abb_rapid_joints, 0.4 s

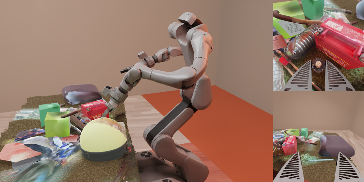R joints -144 4 9 -167 5 -24 7, 352 -260 202, 93 -1 -36, -1 -100 -1, 119. L joints 26 46 51 -101 -75 62 18, 618 94 46, 48 -32 -82, -56 -83 -1, 42. Camera 982 1680 816, -33 -88 -34, -94 35 0
T_ROB_R: MoveAbsJ [-144.4,4.3,8.7,-167.5,5.2,-24.0,6.7], vmax, fine, tool0;
T_ROB_R: g_MoveTo 119.3;
T_ROB_L: MoveAbsJ [25.5,46.0,50.8,-101.1,-75.4,62.3,17.8], vmax, fine, tool0;
T_ROB_L: g_MoveTo 42.5;

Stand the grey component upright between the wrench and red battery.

T_ROB_R: g_MoveTo 119.0;
T_ROB_L: MoveAbsJ [25.7,45.3,52.7,-98.9,-72.3,59.6,15.1], vmax, fine, tool0;
T_ROB_L: g_MoveTo 33.6;
